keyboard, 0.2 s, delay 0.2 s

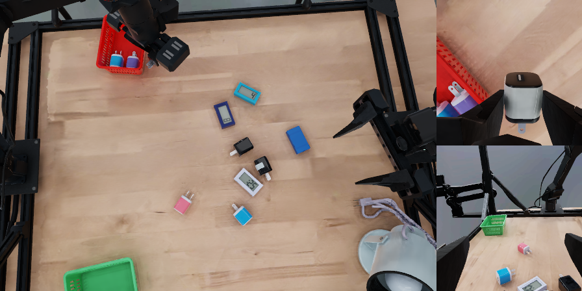R 220 502 88, -94 -2 -33, -33 8 94, 80. L -143 639 351, 6 100 -4, 77 -7 -64, 29. Camera 722, 0 98 21, 100 0 0

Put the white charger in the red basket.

L> a25 r7 w26 k1 q11 x29
